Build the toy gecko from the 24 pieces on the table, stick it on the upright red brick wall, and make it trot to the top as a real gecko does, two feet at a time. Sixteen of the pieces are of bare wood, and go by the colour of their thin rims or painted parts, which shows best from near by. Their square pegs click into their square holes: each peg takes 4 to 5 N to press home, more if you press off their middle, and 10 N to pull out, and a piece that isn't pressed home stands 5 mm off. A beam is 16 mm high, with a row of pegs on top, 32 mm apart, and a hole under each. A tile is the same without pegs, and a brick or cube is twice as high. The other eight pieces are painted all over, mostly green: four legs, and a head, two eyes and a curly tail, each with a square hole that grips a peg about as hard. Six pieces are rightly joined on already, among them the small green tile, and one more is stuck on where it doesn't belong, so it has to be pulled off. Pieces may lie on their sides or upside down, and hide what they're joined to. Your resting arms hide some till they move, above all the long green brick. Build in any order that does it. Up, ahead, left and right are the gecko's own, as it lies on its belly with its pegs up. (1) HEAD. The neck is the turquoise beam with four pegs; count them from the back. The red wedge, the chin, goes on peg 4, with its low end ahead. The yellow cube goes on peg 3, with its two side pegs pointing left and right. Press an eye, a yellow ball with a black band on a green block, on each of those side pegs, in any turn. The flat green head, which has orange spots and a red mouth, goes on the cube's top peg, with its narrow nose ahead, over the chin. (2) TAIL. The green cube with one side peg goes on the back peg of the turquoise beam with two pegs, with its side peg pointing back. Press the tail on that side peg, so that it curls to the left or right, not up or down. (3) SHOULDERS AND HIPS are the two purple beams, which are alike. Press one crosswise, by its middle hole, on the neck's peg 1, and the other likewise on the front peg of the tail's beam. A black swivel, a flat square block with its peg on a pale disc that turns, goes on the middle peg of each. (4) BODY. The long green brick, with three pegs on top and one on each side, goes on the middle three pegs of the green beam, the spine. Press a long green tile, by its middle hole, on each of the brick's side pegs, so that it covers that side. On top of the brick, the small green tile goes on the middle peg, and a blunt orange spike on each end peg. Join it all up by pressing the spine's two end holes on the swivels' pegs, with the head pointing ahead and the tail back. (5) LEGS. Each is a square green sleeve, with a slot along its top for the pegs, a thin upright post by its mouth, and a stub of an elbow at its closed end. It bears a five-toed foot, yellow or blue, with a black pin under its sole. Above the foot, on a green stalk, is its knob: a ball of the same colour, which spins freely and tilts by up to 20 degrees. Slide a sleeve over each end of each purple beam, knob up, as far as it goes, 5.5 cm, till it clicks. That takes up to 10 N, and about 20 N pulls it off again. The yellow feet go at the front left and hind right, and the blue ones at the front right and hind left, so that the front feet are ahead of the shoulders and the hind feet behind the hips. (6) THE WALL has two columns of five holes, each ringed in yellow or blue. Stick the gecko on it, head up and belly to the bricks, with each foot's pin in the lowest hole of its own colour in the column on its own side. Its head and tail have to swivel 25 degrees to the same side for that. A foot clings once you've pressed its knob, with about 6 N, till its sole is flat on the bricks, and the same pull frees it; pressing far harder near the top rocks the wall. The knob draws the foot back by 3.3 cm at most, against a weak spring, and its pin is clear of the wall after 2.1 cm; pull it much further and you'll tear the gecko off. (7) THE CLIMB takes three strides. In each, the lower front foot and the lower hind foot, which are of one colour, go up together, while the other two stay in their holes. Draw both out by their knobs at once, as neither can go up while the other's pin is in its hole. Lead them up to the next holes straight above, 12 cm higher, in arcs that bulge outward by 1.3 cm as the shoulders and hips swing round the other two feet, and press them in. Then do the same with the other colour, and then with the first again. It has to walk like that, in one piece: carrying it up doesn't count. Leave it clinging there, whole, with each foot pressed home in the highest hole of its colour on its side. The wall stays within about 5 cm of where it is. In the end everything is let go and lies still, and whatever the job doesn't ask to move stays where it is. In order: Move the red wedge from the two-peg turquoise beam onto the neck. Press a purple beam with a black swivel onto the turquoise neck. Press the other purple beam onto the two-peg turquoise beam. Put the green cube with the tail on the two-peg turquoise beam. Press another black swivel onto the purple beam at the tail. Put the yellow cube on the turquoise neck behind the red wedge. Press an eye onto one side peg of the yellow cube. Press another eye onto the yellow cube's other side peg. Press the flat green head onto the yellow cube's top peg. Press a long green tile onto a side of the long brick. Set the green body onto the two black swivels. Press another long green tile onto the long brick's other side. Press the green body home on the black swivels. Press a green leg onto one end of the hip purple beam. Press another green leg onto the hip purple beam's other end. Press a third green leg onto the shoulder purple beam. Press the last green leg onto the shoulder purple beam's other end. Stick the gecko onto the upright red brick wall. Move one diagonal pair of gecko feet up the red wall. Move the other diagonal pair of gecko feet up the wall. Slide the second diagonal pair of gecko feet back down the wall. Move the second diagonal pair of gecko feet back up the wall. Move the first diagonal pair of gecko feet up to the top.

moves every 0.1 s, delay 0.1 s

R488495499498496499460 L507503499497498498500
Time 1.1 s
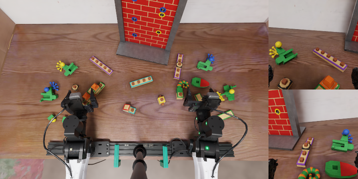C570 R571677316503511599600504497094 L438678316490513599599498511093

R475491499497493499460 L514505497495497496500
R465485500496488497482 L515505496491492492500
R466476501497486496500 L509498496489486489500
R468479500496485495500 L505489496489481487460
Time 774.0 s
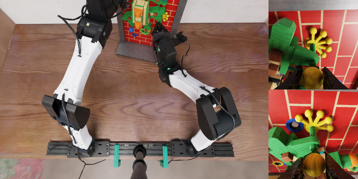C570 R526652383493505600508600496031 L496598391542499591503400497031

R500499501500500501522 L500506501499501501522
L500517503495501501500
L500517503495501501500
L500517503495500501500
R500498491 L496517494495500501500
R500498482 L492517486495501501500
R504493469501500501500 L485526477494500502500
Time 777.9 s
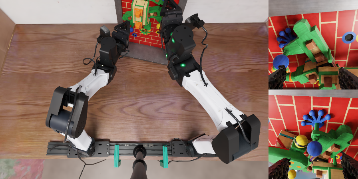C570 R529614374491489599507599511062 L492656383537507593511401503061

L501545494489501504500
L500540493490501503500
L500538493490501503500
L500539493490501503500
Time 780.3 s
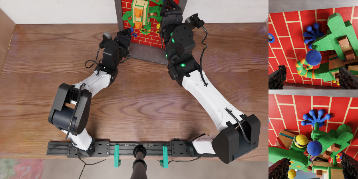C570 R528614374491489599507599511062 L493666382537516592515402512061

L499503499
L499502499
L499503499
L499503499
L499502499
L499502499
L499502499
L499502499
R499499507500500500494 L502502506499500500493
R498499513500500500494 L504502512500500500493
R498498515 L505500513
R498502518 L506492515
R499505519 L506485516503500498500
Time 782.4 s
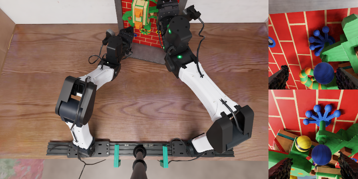C570 R525612380489488599507599512057 L495671389537519591516402514056

R505506510 L503488506
R505505510 L503488506503500499500
R505506510 L503488506
R505505510 L502488506
R505506510 L502487506503500499500
R505506510 L502488506503500499500
R505506510 L502488506503500499500
R505506510 L502488506503500499500
R505506510 L502488506503500499500
R504505508 L502488506
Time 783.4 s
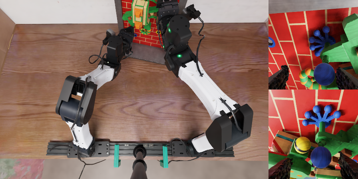C570 R526613382489489599507599512057 L496670390537519591515402514056

R502503504 L502490505
R502500502 L501494503
R501499501 L500498501
hold
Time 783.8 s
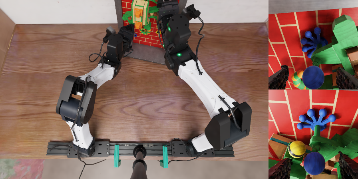C570 R526614383490490599508599511057 L496668391537517591515402512056

hold
hold
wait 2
R501500501500500501460 L500499501500500500460
R500501500500500501460 L500499501500500500460
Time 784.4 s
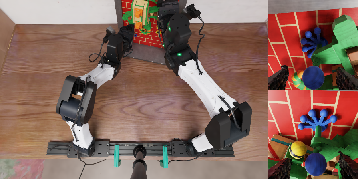C570 R526613383490489599507599511035 L496668391537517591515402512034

R500500500500500501480 L500499501500500500480
R500500500500500501491 L500499500500500500491
R500500500500500501491 L500499500500500500491
R500500500500500501492 L500499500500500500491
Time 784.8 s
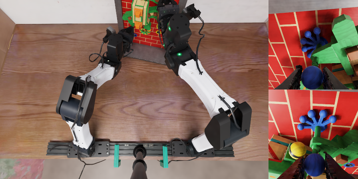C570 R526613383490490599507599511024 L496668391537517591515402512023

hold
hold
hold
hold
R496497495501498500490 L500502496499500500490
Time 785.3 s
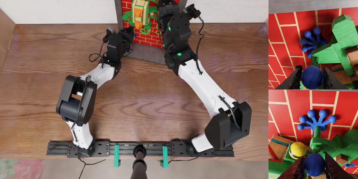C570 R526613383490490599507599511023 L496668391537517591515402512023

R492494490502497500490 L500504492498501500490
R492495490502497500490 L501504492
R493495487502497500490 L499504488
R493495483502498500490 L498504485
R493495483 L498504485
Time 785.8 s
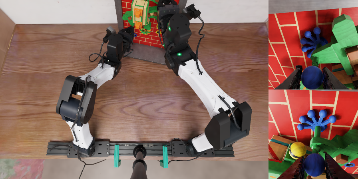C570 R526613383490489599507599511023 L496668391537517591515402512023

R494495480 L497503482
R494495477 L496502481
R494495477501499500490 L496501482
R495495480 L497500484
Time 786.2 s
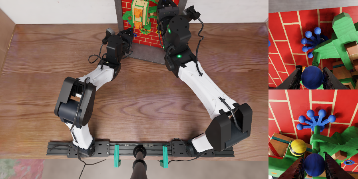C570 R525614381489489599506599512023 L495668388537518591515402513023

R498495482 L497498485500500499490
R500496484500501499490 L497497488
R503497487 L497495490501500499490
R503496488 L498495491
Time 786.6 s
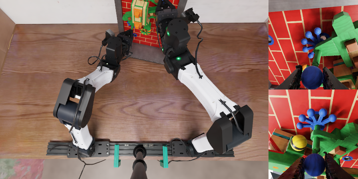C570 R525614379489490599506599511023 L495669387537518591515402514023

R503496489 L498495491
R503496489 L498495491
R503496489 L498495491
R503496489 L498495491
R503496489 L498495493
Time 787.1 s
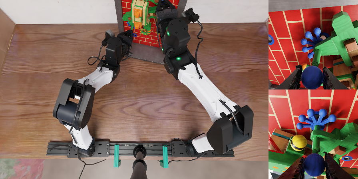C570 R525615379489490599507599511023 L495668386537518591515402513023

R502495490 L499496496
R502495494 L499497498
R502496496 L500498499
R502496497 L500498499
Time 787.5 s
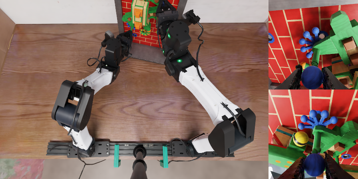C570 R525614377489490599507599511023 L495668385537518591515402513023

R502496497 L500498499
R502496497 L500498499
R502496497 L500498499
R502496497
R502496498
R502497498
R501498499
hold
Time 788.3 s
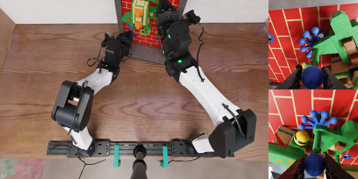C570 R525614376489490599507599511023 L495668385537518591515402513023

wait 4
R501495500 L499497500
R502492500 L499495500
R504485499 L497490501
R507478499 L495486501
R508466499 L493478503
R509456499504500502490 L493471504
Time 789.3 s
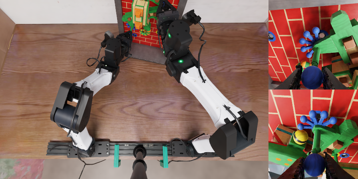C570 R525614376489493599509599508023 L494667384537520591515402515023

R510447499505500503490 L493462506504500499490
R509442498506500503490 L492456508504500499490
R506443499506499503490 L494454508504500499490
R503445500506499503490 L497453507504501499490
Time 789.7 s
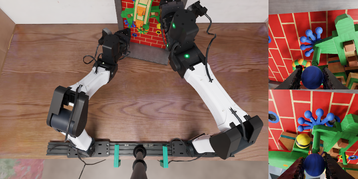C570 R527602375490495599509599506023 L492659384535521591515403516023

R500452503506499503490 L501454505504502499490
R499458507505500502490 L502457504504502499490
R497465508504501502490 L505461504503502499490
R496468508503501502490 L507462504503502499490
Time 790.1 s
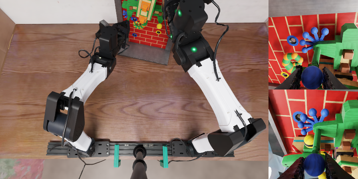C570 R527592375489493599509599508023 L492650384535519592515402515023

R496473507504501502490 L507465503503502499490
R498476506504501502490 L507468502503502499490
R498480504504501502490 L507474501503501499490
R499483504503501502490 L507476501503501499490
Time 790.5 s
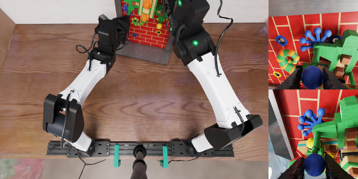C570 R526587376489492599508599509023 L492643385535520591515402515023

R499485503503501502490 L506479501503501499490
R500486503503501502490 L506481501503502499490
R500488503503501502490 L505483501503502499490
R500488503503501502490 L505484501503502499490
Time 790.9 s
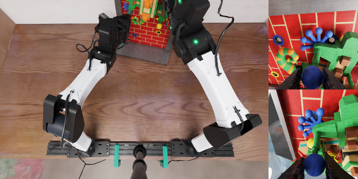C570 R525586376489492599508599508023 L493642385535520592515402515023

R500488503503501502490 L505484501503502499490
R500488503503501502490 L505484501503502499490
R500488503503501502490 L505484501503502499490
R500488503503501502490 L505484501503502499490
R501490502503501501490 L505487501
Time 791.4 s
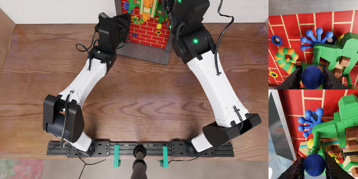C570 R525585377489492599508599509023 L493641385535519592515402514023

R501493501 L503491501
R502496501 L502496501
R503498502
R502498502
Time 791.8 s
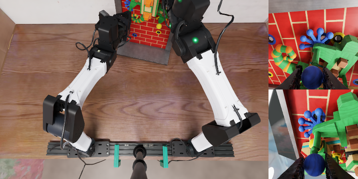C570 R525583377489491599507599510023 L494638385536517592514402513023

R503498502
R502498502
R503498502
R503498502
R503499502
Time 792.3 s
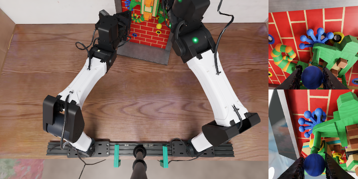C570 R525583377489490599507599511023 L494638385537517592514402512023

R502499502
R502499502 L499502501
R503499502 L499502501
R503499502 L499502501
R505498505 L499501501
R508497507501502500490 L499500501
R507497508 L500502502
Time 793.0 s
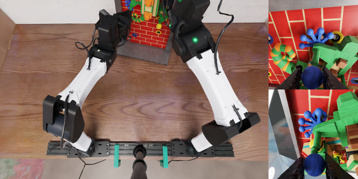C570 R525583377489490599507599511023 L494637385537516591514402512023

R506498508 L500505503
R507498508501501500490 L500506505
R507497507 L500506507
R507498507 L501506509500499500490
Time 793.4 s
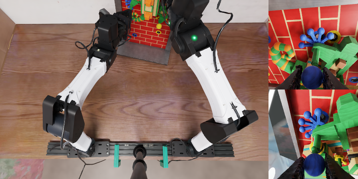C570 R524582378490489599507599512023 L495636385538515591514402511023

R508499508 L501507511
R508500507 L501509511
R508501508 L500509511
R507501507 L500509509
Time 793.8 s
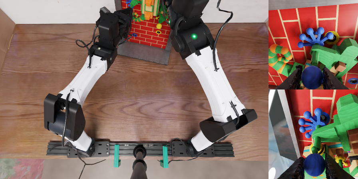C570 R525582379490489599507599512023 L495636387538515591514401511023

R507501505 L499508507
R507500504 L498507506
R507500504 L498507506
R506500504 L499507506
R506500504 L499507505
R507500504 L498507505
R506500504 L498507505
R506500504 L498507505
R506500504 L498507505
R507500504 L498507505
R507500504 L498507505
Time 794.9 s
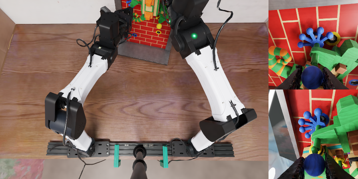C570 R525582380490489599507599512023 L496636388538515591514401511023

R506500504 L499507504
R505500503 L499506502
R505499503 L499506501
R505500503 L499505501
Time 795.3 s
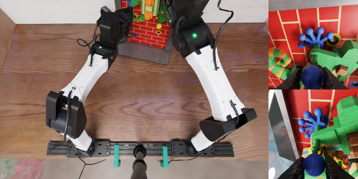C570 R525582380490489599507599512023 L496636388537515592513401510023

R505499503 L500505501
R505500503 L500505501
R505499503 L499505501
R505500503 L499505501
R505499503 L499505501
R505500503 L500505500
R505499502 L500505500
R505499502 L500505501
R505499503 L499503504
R505499503 L499501508500499500490
R505499503 L499501510
R505499503 L499501512501498500490
R508506509499502500490 L497501509
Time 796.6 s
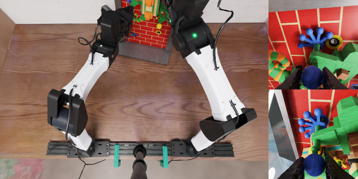C570 R525583380490489599507599512023 L496637391537515592513401511023

R511513514498504499490 L497500507
R515518519496506499490 L497500507
R519523523495508499490 L497500507
R521526524494509498490 L499500505
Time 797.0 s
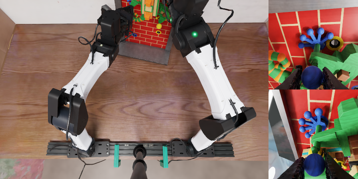C570 R526583382489489599507599512023 L496637391537515592514401511023

R521527521493510498490 L500500503500500500490
R521527520493510498490 L501500501
R521527520494510498490 L502500499499501500490
R517522516495508499490
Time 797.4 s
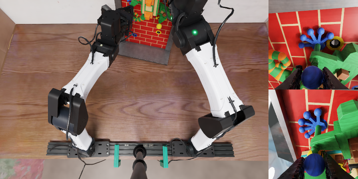C570 R526583383489489599507599512023 L496637391537515592514402511023

R514518513496507499490
R511514511497506500490
R510512509497505500490
R509510508498504500490
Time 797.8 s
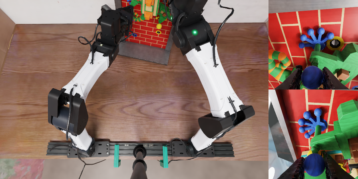C570 R526583383489489599507599512023 L496637391537516592514402511023

R507508506499504500490
R506506505499503500490
R505504503499502500490
R503502502500501501490
R502501501
R503501501
R503501501
R503501501
R503501501
R503501501
R502501501
R502501501
R502501501
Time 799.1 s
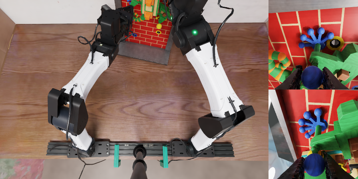C570 R526583383489489599507599512023 L496637391537516591514402511023

R502501501
R502501501
R502501501
R502501501
R502501501
R502501501500501500540 L499500500500500500540
R502501501500501500540 L499500500500500500540
R498506501498499499536 L499502500500499501535
R489511500496496497514 L499504501500499501514
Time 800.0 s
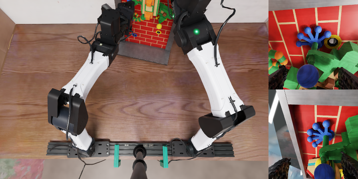C570 R530580383495485599505599515065 L497636391539515591513401511064

R486511500496494497506 L498504501500498501507
R485511500496494497500 L497504501
R485511500496494497500 L497505501
R485511500496494497500 L496505501
R485512490496494497500 L493504493
R486514481496493497500 L489502484
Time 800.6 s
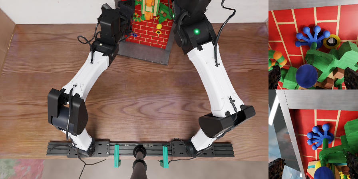C570 R531580383496485599505599515075 L497635391539514591513401510074

R489521469495493497500 L482497473
R493528463493493497500 L475490464
R489527472493493497500 L480489470
R485537479492492497500 L478485475
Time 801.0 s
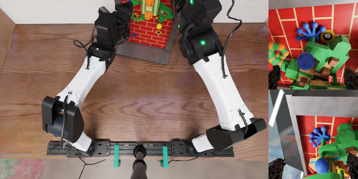C570 R536580372498485599505599515075 L493630383539512591512401508074

R482551484490492496500 L478487478497498502500
R481559486488492496500 L478488479496498502500
R482559486489491496500 L479476480
R483558484490491497500 L481465481
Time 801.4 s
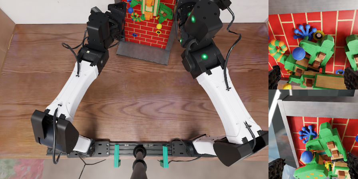C570 R537591368498489599506599511075 L488627377538518590514402514074

R483556485490491497500 L483461482503499501500
R481558486490491498500 L485461484504499501500
R480561487489491498500 L487466487503498501500
R480560488489491497500 L489473490502498501500
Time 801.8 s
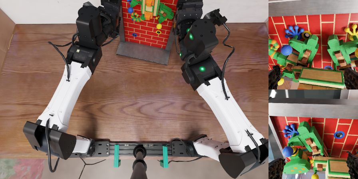C570 R538603363497493600506600508075 L485616373539518590513402514074

R480561490489492497500 L493479494502498502500
R480559490490492498500 L495483498502498502500
R480557491489492498500 L497487500501498502500
R481545493490492498500 L497497502
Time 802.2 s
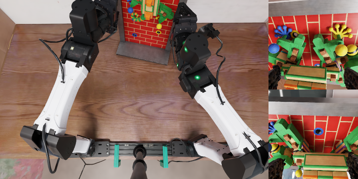C570 R538613362497496600507600504075 L485609372539515591512401511074

R480540494491492498500 L497506504499498503500
R479538495492492498500 L497511504498498503500
R479541495491492498500 L498511503498498503500
R479540496491492497500 L497509503498498503500
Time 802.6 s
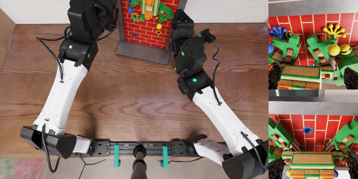C570 R538619361497499600506600501075 L485607372539515591512401511074

R480537496492492497500 L497509503498498503500
R479535498492492497500 L497509503499498503500
R478535500491492497500 L497509502499498503500
R477536502490492497500 L497509502499498503500
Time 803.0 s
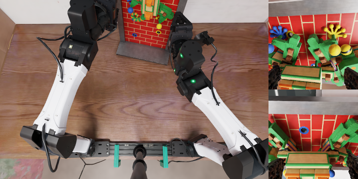C570 R538621361497499600506600501075 L485607372539515591512401511074

R475538504490492497500 L497509502499498503500
R475537503490492497500 L497509502499498503500
R477533501491492497500 L496509502499498503500
R479529499492492498500 L496509502499498503500
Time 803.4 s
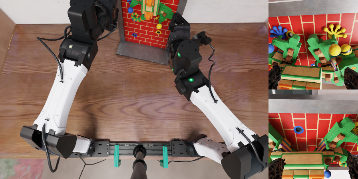C570 R537624363497502600507600499075 L485607372539515591512401511074

R479527498493492498500 L497509502499498502500
R479527498493492498500 L497509502499498502500
R479528498492492497500 L497509502499498502500
R479529498492492497500 L497509502498498502500
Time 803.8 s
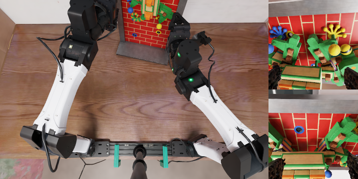C570 R537624363497501600506600499075 L485607372539515591513401511074

R479529498492492497500 L497509502498498502500
R479529498492492497500 L497509502498498502500
R479529498492492497500 L497509502498498502500
R479529498492492497500 L497509502499498502500
R483528499492493497500 L497509502499498502500
R488521500494494498500 L497509502498498502500
